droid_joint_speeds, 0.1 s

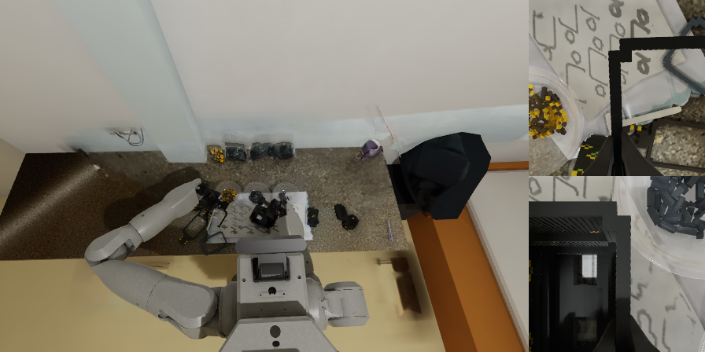R joints 4 2 14 106 71 -44 83, 465 -20 93, 21 36 -91, 87 -50 0, 7. L joints 65 65 -89 -106 1 8 69, 469 251 189, -13 -22 -97, -87 50 0, 5. Camera 31 24 1465, 43 -2 -90, -4 -100 0

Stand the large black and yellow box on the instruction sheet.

[-0.01, 0.01, 0.00, -0.01, 0.01, 0.00, 0.01, 1.00, 0.00, 0.00, 0.00, 0.00, 0.00, 0.00, 0.00, 1.00]
